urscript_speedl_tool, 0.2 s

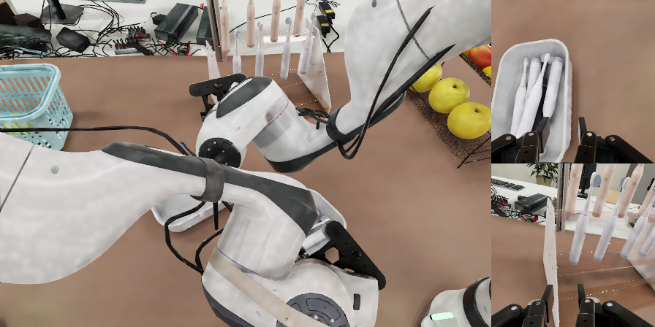R -39 567 610, 1 49 87, 98 -19 10, 30. L 134 637 208, 20 87 46, 59 26 -76, 39. Camera 769, 0 80 59, 100 0 0

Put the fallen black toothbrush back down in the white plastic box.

speedl(in_tool([-0.089, -0.038, -0.098, 0.37, -0.52, -0.35]), a=5) # right
rq_move(166) # right
speedl(in_tool([0.000, 0.000, 0.000, 0.00, 0.00, 0.00]), a=5) # left
rq_move(143) # left
